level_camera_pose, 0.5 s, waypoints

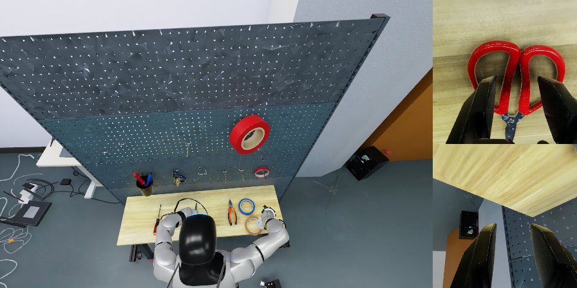R 291 1092 396, 32 81 48, -72 -12 68, 30. L -148 1182 358, -7 100 6, -100 -7 -1, 38. Camera 1198, -1 77 63, 100 1 0
R573773349532581548428488568030 L463796340493600506400493499038

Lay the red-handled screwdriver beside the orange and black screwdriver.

L463785339493600506400493498039
